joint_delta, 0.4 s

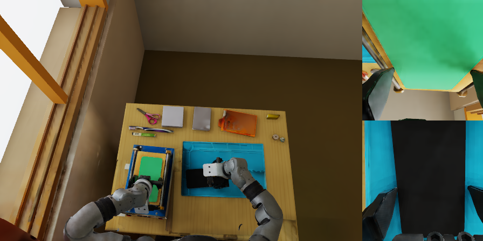R joints -57 -35 52 19 -1 27 67, 298 -71 17, -3 36 -93, 99 11 1, 79. L joints -119 97 -126 -41 46 -18 -44, 248 175 122, 51 -2 -86, 3 100 -1, 80. Camera 48 44 1086, 41 3 -91, 7 -100 0

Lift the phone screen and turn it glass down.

R507497502488502505501487 L506499499506500500510495
